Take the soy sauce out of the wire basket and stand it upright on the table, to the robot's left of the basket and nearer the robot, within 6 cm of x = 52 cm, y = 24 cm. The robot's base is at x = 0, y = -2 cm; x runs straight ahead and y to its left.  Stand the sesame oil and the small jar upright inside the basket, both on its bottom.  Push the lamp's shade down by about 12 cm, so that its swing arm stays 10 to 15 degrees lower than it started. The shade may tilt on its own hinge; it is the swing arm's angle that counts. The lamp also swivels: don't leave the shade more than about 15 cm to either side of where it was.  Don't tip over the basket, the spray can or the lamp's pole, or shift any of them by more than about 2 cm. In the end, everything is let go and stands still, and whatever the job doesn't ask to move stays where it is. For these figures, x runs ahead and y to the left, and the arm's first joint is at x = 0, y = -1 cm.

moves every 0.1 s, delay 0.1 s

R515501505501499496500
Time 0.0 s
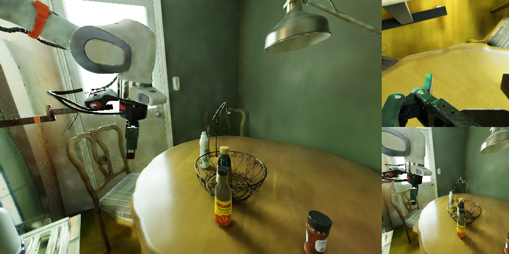C516 R449554362475597507470485594087e374453288

R529502509502498492500
R536502511502497490500
R543502512502496489500
R548501514502496488500
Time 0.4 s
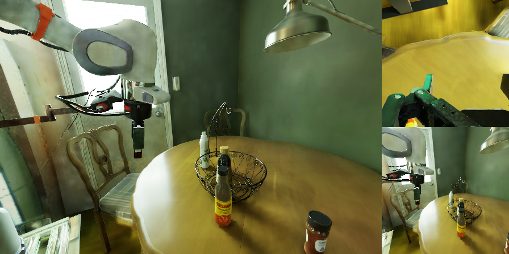C516 R456555364483598510468485593087e376452290

R552500515503495487500
R540499511502496491500
R541500510501496491500
R545499512502496489500
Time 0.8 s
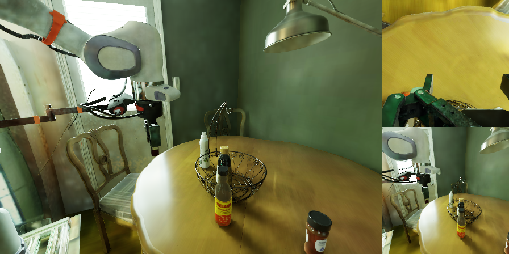C516 R468555368494599512463486592087e380451293

R552499514502495487500
R540499510501496491500
R541500510501496491500
R545500512502496489500
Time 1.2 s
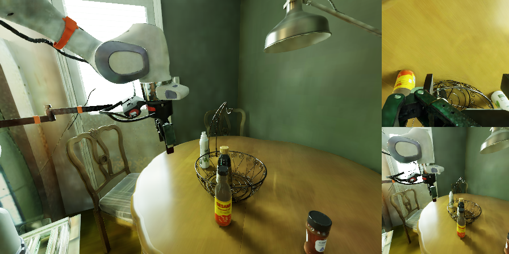C516 R479556371504599515460488591087e385449297

R552500514502496487500
R540500510501496490500
R541500511501496490500
R545499513502496489500
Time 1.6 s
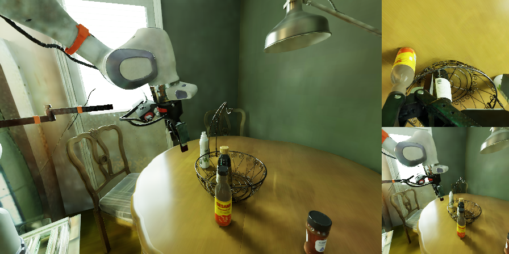C516 R490556375514597518456490589087e390449301

R552499514502495487500
R541499510501496490500
R542500511501496490500
R546500513502496489500
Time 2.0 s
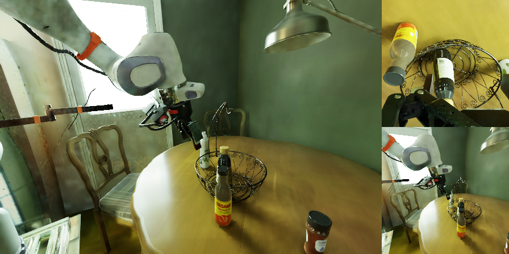C516 R501557378524595521453493588087e396448305

R549499514502496488500
R542500510501496491500
R538500509501497492500
R535499508501497492500
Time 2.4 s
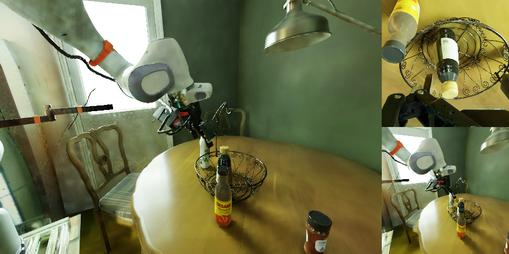C516 R511557381532592524450495586087e402449308

R533498508501497492500
R529498507500497493500
R526498506500497494500
R523497505500497495500
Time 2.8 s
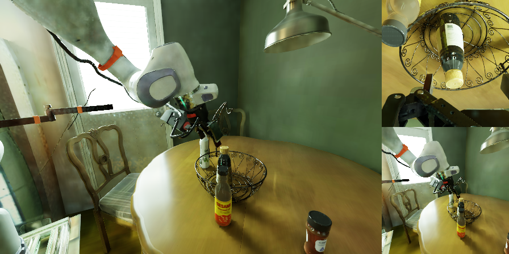C516 R517558383537589526448497586087e407449311

R521497504500498495500
R520497503500498495500
R519497503500498495500
R519497503500498495500
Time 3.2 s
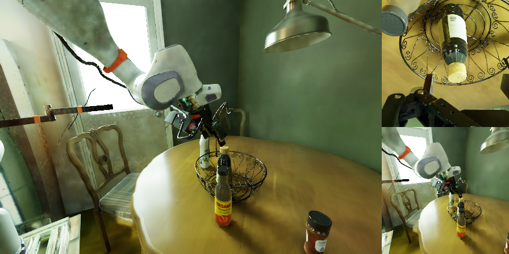C516 R521558384539588527447498585087e409450312

R516497502500498496500
R513496501499498497500
R511496500
R510496500
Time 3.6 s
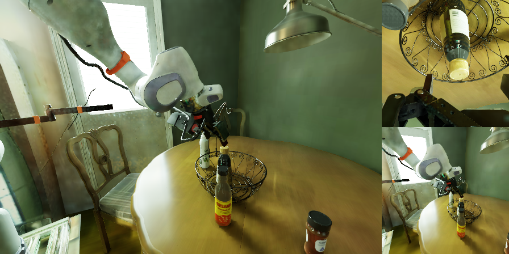C516 R522558385541587527447498585087e411450313

R509496500
R509496499
R507497499
R505498500
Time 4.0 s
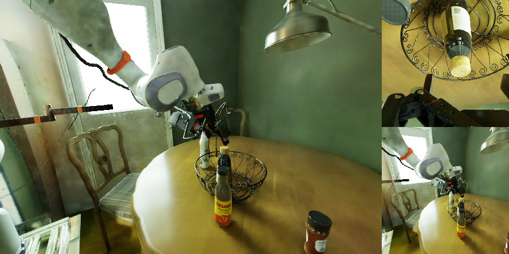C516 R524557385542587527446500584087e411450313

R502499500
hold
hold
hold
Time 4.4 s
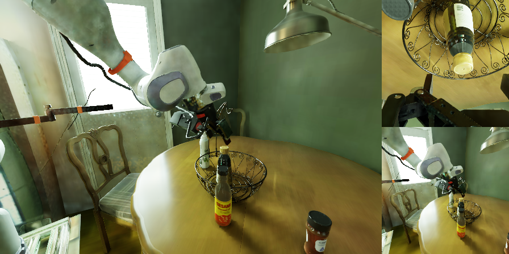C516 R525557385542587527446500584087e412451314

hold
R505513505
R510526510
R515539514
R514535514
R512528513
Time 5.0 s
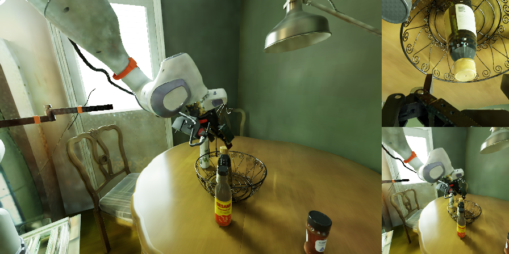C516 R527565386542587527445501584087e417452317

R510519512
R506509509
R503503507
R500500505
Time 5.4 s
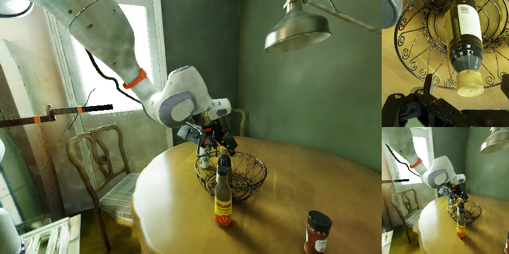C516 R530570388542587527445501584087e423455320

R499499504
R498499504501501501460
R498499504501501501460
R498500503501501501460
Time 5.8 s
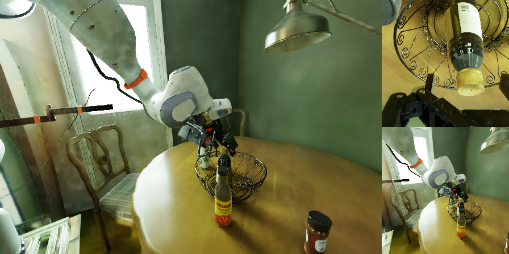C516 R531570389542587527445501584075e423455320

R498500502501501501460
R498500501501501501460
R499500500501500501460
R499500500501500500460
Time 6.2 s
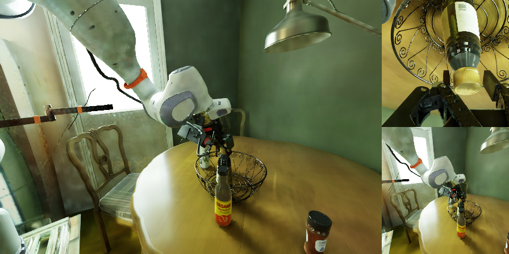C516 R530570389542587527446500584039e423455321

R500500499500500500461
R500500498499499500467
R500500498499499500467
R500500498499499500467
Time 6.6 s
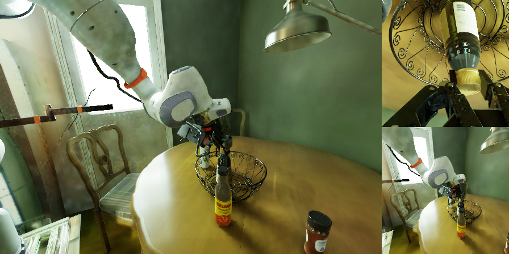C516 R530570390542587528446499584033e423455321

R500500498
R500500498
hold
hold
R499481496
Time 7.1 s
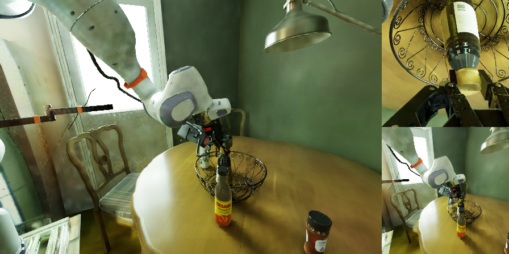C516 R530570390542587527446500584033e422455320

R498462495
R496440493
R495419493501499498490
R495429496502499498490
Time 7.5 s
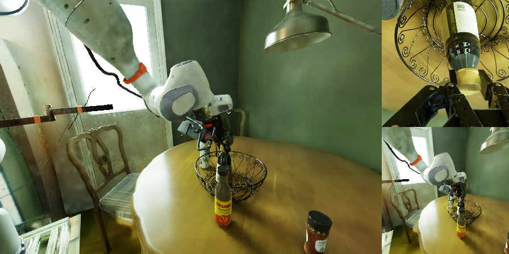C516 R530562388540588526445500584033e419453318

R491426497502499498490
R487426498502498498490
R477426506502496499490
R467425514502494498490
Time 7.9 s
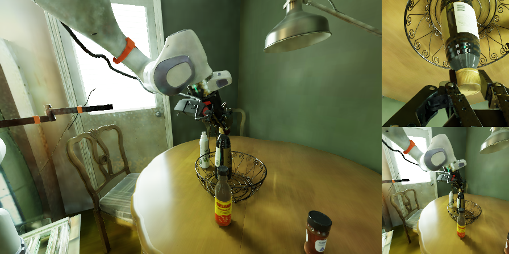C516 R528544387540588527443501582033e408450312

R459440523502492499490
R454456529503492499490
R454470531503492499490
R455482530503492499490
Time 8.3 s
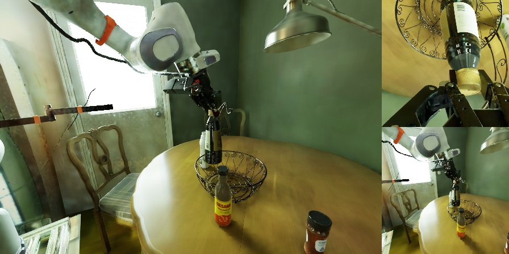C516 R516531394537588530436501577033e400449308

R456489528502492499490
R456492527502492499490
R468490518503495499490
R468489518503495499490
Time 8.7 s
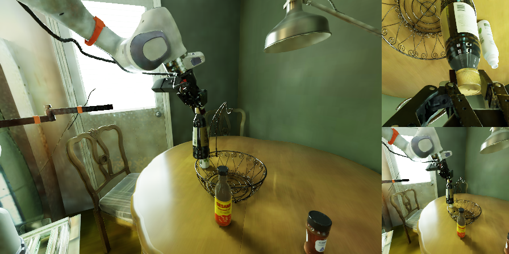C516 R505532404534588533430500571033e397448307

R466488519503494498490
R461488524503493498490
R468488519504495498490
R467489520504495498490
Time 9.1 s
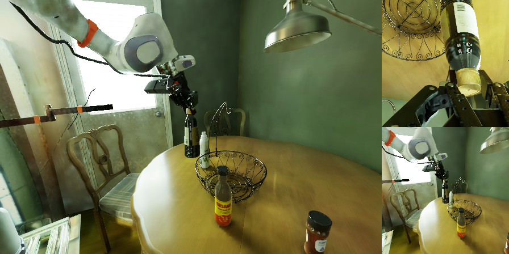C516 R496533410531588535425501566033e395448307

R467491521504495498490
R463493525504494498490
R462500526505493498490
R463507526505494498490
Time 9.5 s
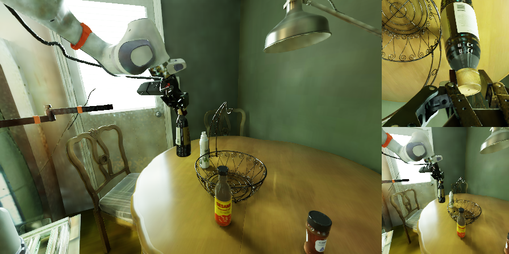C516 R486535417528589536420500560033e394448307

R466512525505494498490
R474521521505495498490
R480528519505496498490
R486533517504497498490
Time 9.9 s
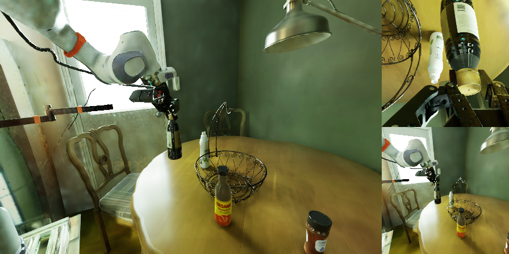C516 R476543422526589539416500555033e395449309

R492536514504498498490
R495537512504499498490
R498535510504500498490
R500523509504500498490
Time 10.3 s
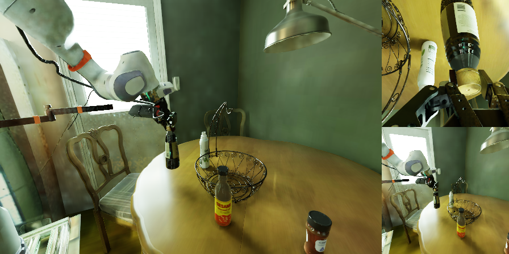C516 R473558423524589539415500553033e400449314

R501517509504500497490
R501511509504500497490
R501509508505500497490
R500507507504500497490
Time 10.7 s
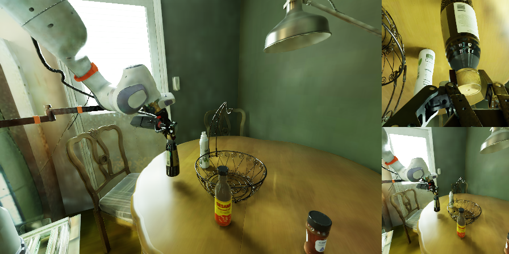C516 R473566424524589539415499553033e404450318

R500505507504500497490
R500502507504500497490
R501500507504501497490
R501499507504501497490
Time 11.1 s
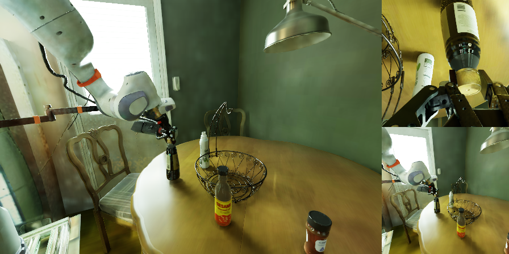C516 R473571424524589540414500552033e407451321

R501498506504501498490
R501498506504502498490
R501495506504502498490
R501494505504502498490
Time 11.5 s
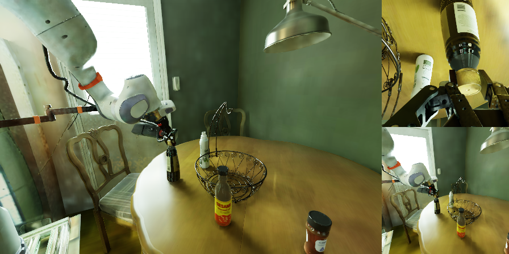C516 R473573425524588540414500551033e408452322

R501494504504502498490
R501494504504502498490
R501494504504502499490
R501494503504502499490
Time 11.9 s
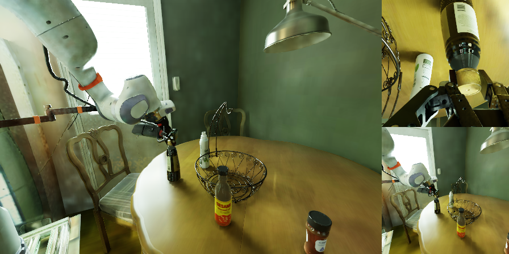C516 R473573425525588541414500551033e408452322

R500494503503502499490
R500494503
R499495502
R499496502
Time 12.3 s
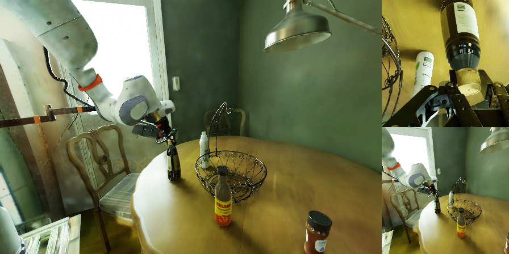C516 R474572426526587542415499553033e409452322

R499497501
R499497500
R499497500
R499497500
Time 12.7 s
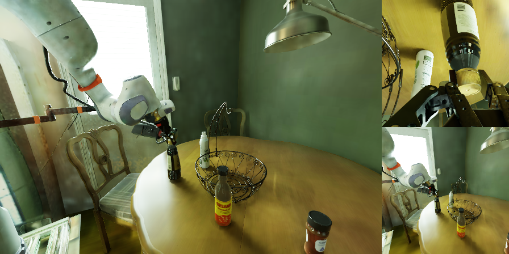C516 R473572426526587543415499553033e408452322

R499497499
R500498499
R500498499
hold
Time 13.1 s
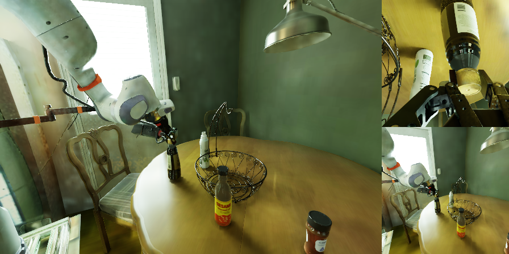C516 R473571426526586543415499553033e408452322

hold
R500501498
R500501498
R500501498
R500503498
R500506498
R500505499500500500540
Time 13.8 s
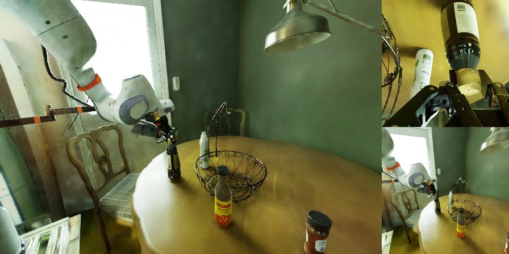C516 R473572426526587543415500553033e408451322

R500503499500500500540
R496484492500500500540
R491468484500500500540
R489456470499501501538
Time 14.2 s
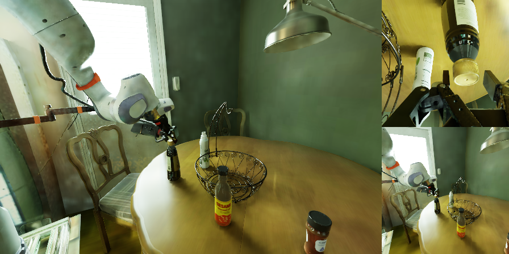C516 R474567426527586544416499554057e404451318

R488449458498501501530
R499461452497503501521
R511476450497505501513
R520492452497506502500
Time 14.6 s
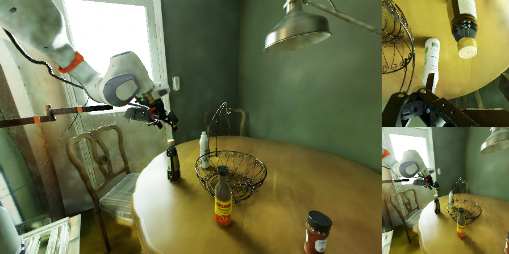C516 R473552418529585543418500557085e394449308

R528506456497507503500
R534513460497507503500
R536517463497507503500
R526517473497504502500
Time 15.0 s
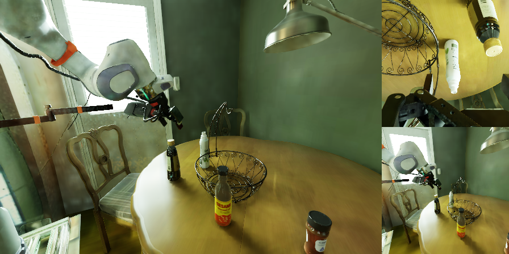C516 R483548404533585540424499565087e389449301

R526518474497504502500
R528519474497505502500
R534520470497506502500
R528519476497504502500
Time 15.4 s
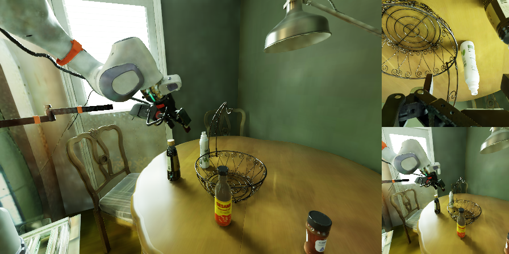C516 R491549396536586537429499570087e389449301

R530522476497504502500
R533523475497505502500
R538525472497506502500
R533523479497504501500
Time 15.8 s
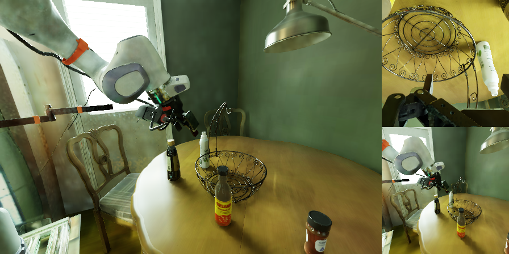C516 R498550387537586534434498575087e391448301

R536523480497504501500
R538523479498505501500
R544524475498506501500
R537523481497504501500
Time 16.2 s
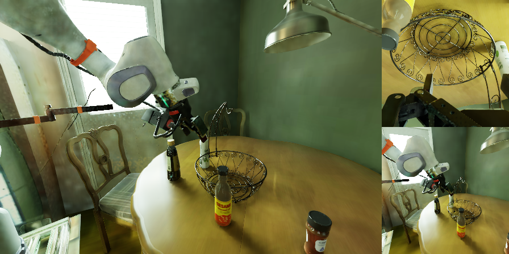C516 R506553379539587532440498580087e394448303

R539524480497504501500
R540524479497505501500
R545525475497506500500
R538524480497504500500
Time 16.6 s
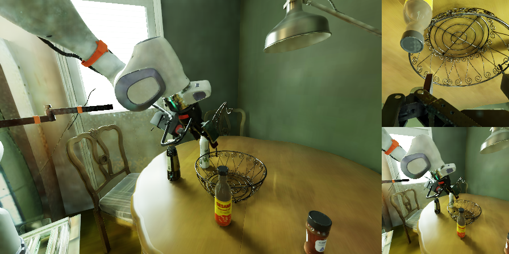C516 R514555372541587529446497584087e399448305

R539525479497504500500
R540526478497505501500
R545527473497506501500
R538525479497504501500
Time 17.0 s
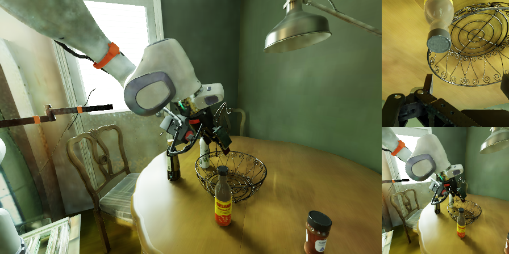C516 R523558365542587525452498588087e404449307

R539526478497505501500
R541527477498505501500
R544529473498506501500
R537527478498505501500
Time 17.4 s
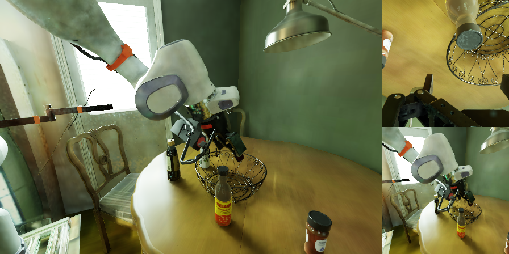C516 R531560358544587522458498591087e409450309

R538529478498505501500
R540530477498505501500
R544532473498506501500
R537530478497505501500
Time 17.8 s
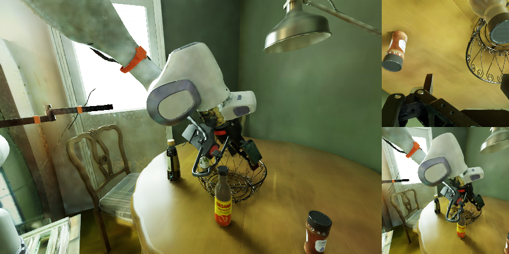C516 R539563351545587519465497594087e416451311

R538532477497505501500
R540534476498505501500
R543536472498507501500
R536533477498505501500
